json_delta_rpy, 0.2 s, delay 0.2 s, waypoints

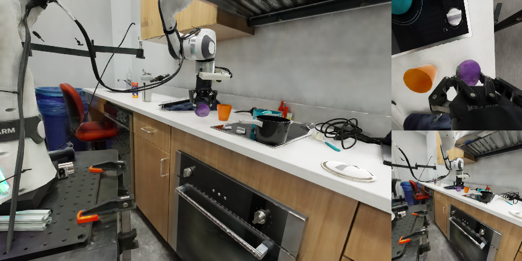R 582 364 53, 1 1 -100, -100 -7 -1, 60. Camera 209 -476 201, 37 89 -26, 93 -36 6

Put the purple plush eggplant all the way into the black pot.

{"arm": {"position": {"x": 41.2, "y": -111.7, "z": 43.8}, "rotation": {"roll": -0.6, "pitch": 0.8, "yaw": -21.8}, "grip": 0.23}}
